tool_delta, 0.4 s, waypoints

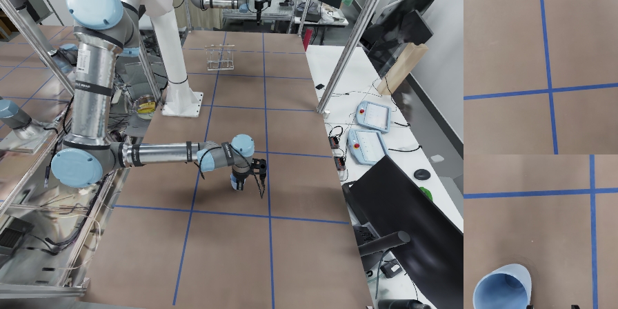R 41 829 422, 0 100 4, -8 4 -100, 39. L 238 754 1929, 10 99 6, -17 7 -98, 88. Camera 1000, 0 82 58, 100 0 0

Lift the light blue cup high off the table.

R488471536503500500499
